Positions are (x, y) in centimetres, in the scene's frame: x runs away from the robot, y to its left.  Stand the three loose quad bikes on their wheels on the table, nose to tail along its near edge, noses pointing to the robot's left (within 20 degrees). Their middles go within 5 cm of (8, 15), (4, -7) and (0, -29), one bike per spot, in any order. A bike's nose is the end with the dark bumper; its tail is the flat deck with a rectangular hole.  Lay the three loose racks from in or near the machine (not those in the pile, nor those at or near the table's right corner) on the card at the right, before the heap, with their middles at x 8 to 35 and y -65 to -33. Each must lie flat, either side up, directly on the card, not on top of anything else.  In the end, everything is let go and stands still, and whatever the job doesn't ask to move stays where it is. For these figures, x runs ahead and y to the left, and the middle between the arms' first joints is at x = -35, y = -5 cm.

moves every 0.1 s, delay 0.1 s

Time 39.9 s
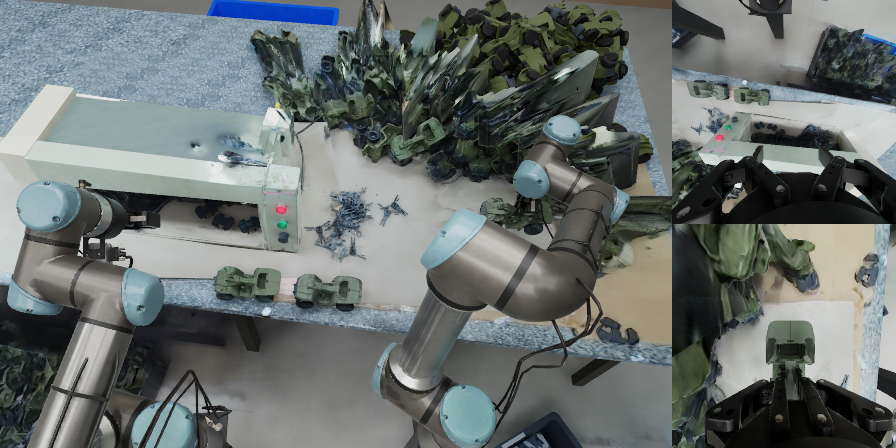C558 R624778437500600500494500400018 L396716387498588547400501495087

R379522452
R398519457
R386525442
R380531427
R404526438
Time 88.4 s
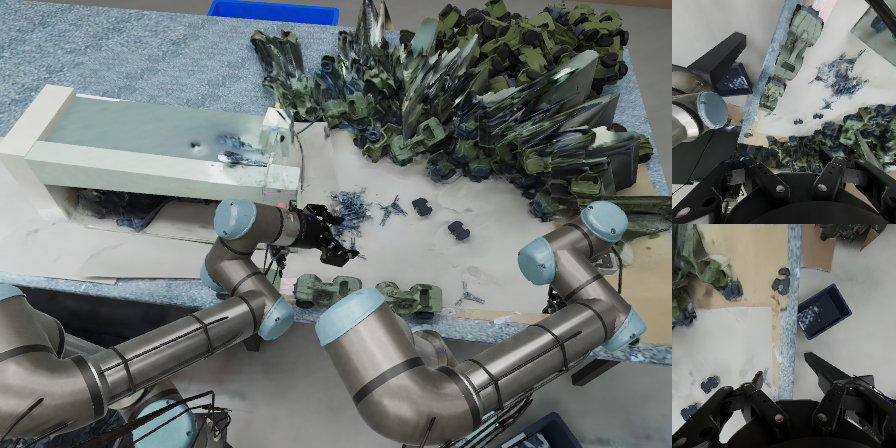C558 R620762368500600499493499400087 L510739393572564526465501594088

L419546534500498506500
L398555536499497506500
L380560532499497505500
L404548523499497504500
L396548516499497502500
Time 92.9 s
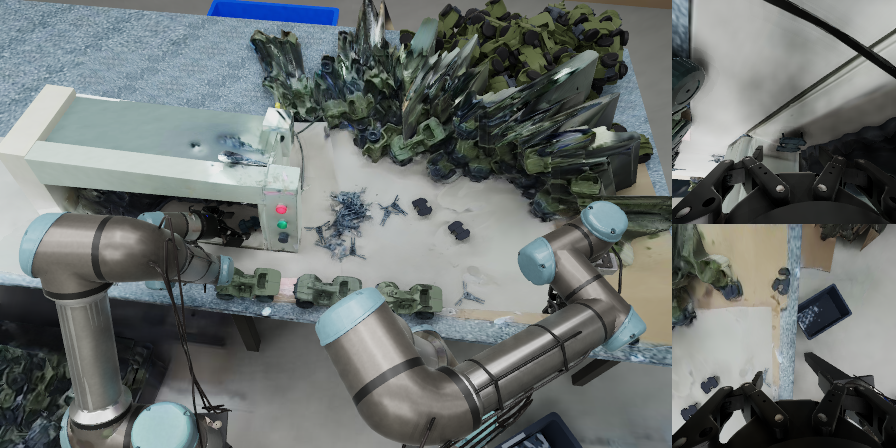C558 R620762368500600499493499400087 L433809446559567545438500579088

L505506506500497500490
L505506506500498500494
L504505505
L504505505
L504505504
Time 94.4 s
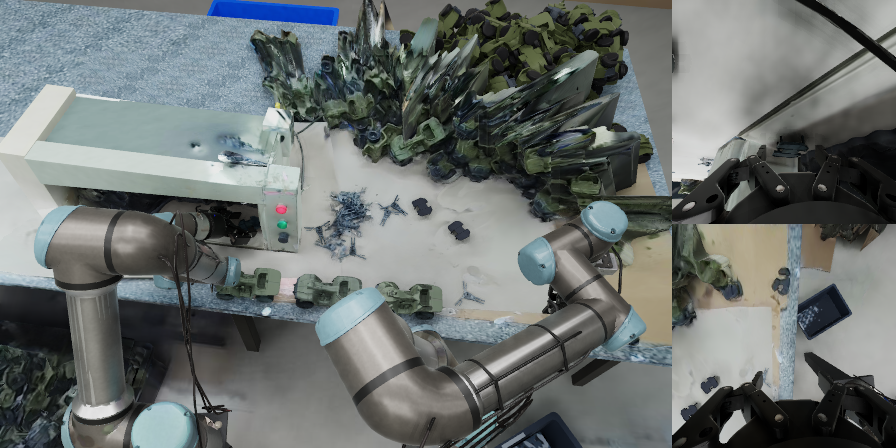C558 R620762368500600499493499400087 L436813450557567547436500577079

L502502502
L503502502
L503502502
L502502502500500500460
L501502501500500500460
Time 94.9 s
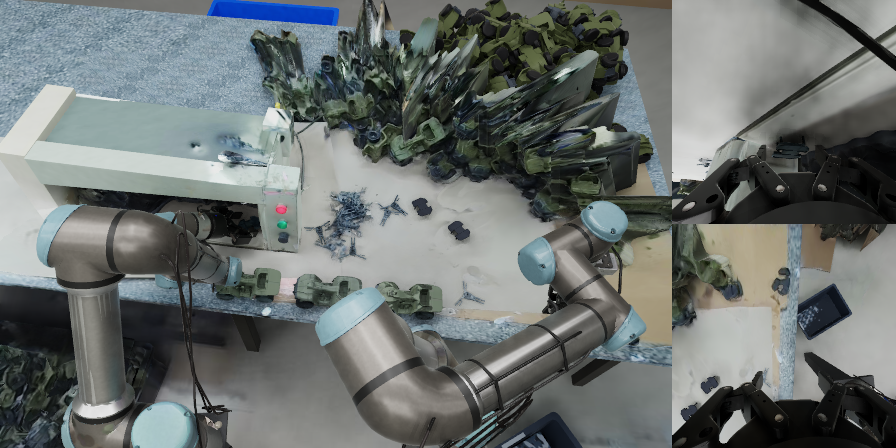C558 R620762368500600499493499400087 L437813450557567547436500577079

L501501501500500500460
hold
L500501500500500500460
L500500500500500500460
L500500500500500500460
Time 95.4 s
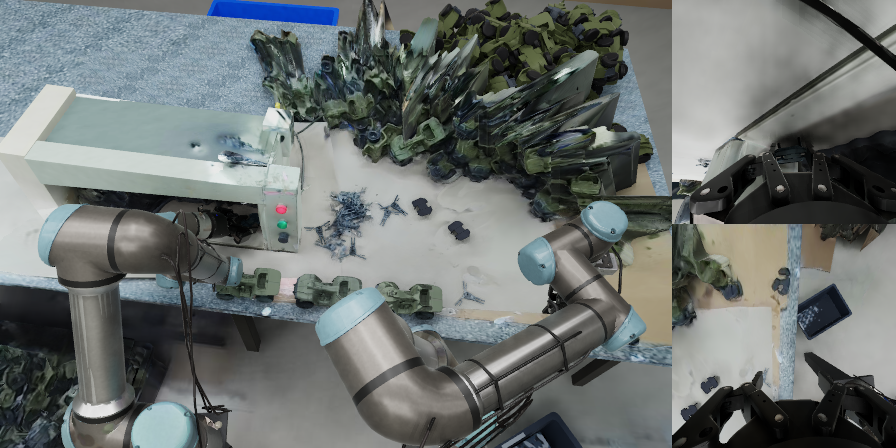C558 R620762368500600499493499400087 L437814451557567547436500577049

L500500499500500500460
L499494498500500500460
L499488496
L496479485
L493471473
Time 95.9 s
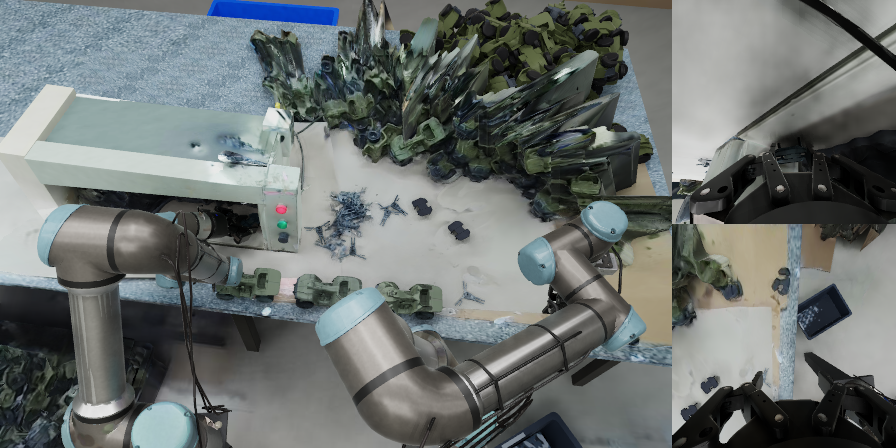C558 R620762368500600499493499400087 L437813450557567547436500577049

L491462455496497505490
L490456441492495509490
L499450431493495509490
L509448425494496507490
L510460441496498504490
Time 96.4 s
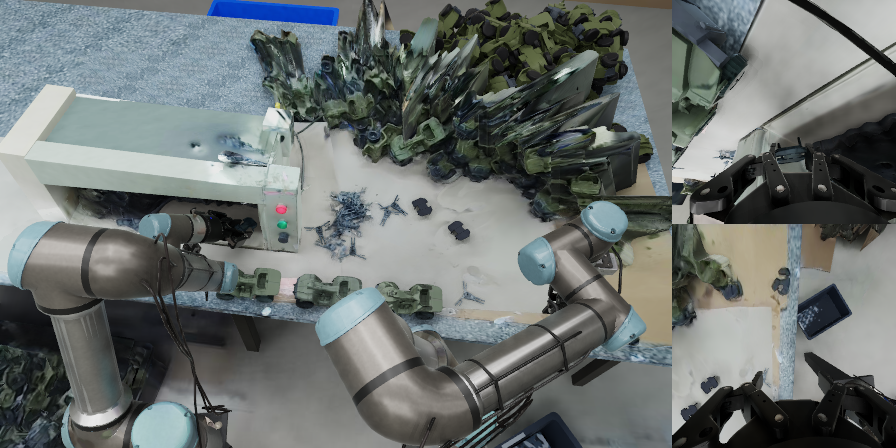C558 R620762368500600499493499400087 L436801437553572546434500575049

L519460441498499502490
L526459442
L534455438
L539451433
L530462447
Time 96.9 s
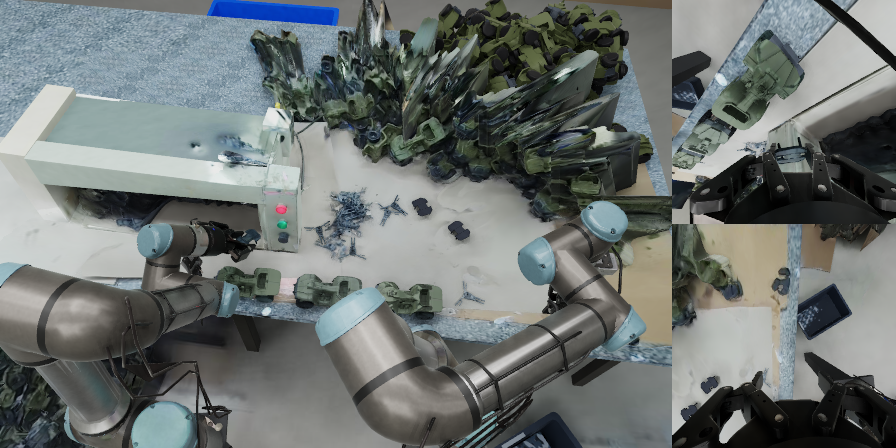C558 R620762368500600499493499400087 L442788419550574545433500574049

L531461446
L532460444
L537456439
L540452434
L531463448
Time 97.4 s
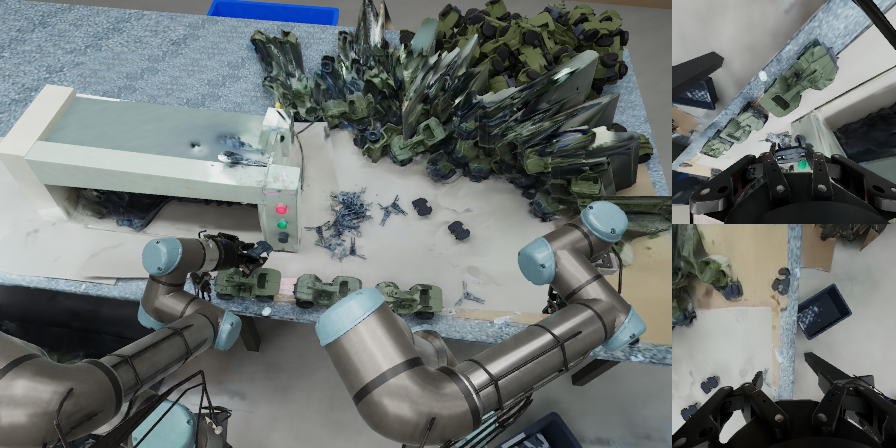C558 R620762368500600499493499400087 L453775402550574545433500574049

L520475463
L511486479
L504494489
L502498494
L500499497
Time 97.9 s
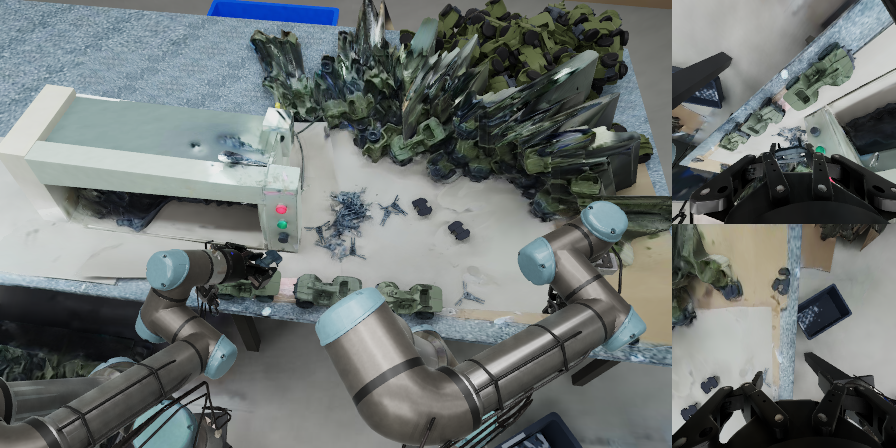C558 R620762368500600499493499400087 L460767392550574545433500574049

hold
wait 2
L502500502
L510497509
L523494521499499501490
L541490535
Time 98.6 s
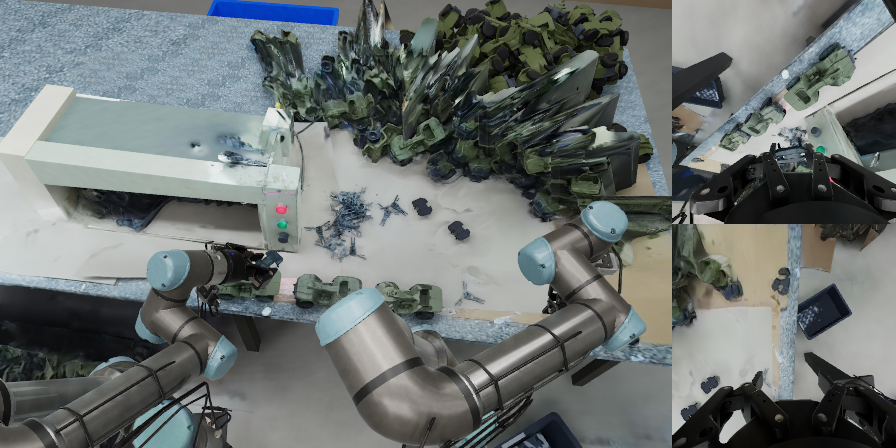C558 R620762368500600499493499400087 L460767392550574544433500574049

L559489549
L578491561499499501490
L597497571498499502490
L614506577
L592508560
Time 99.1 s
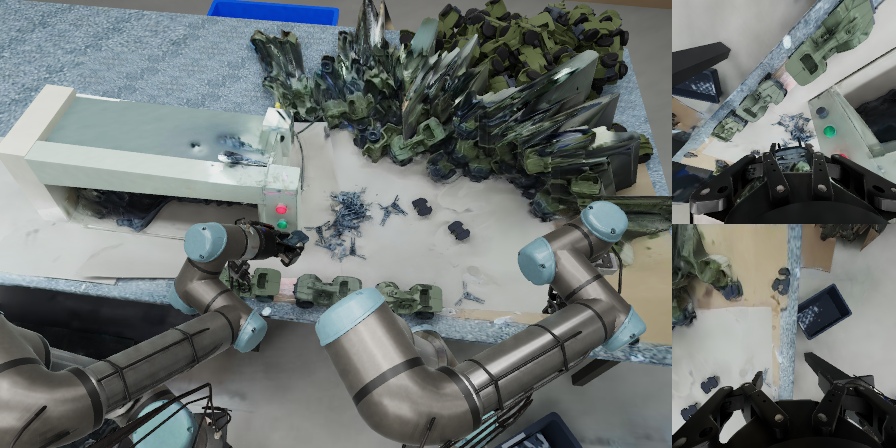C558 R620762368500600499493499400087 L479764407548576544432501574049

L603518561
L612530560499499501490
L591527547
L604540548499499501490
L613552545499499502490
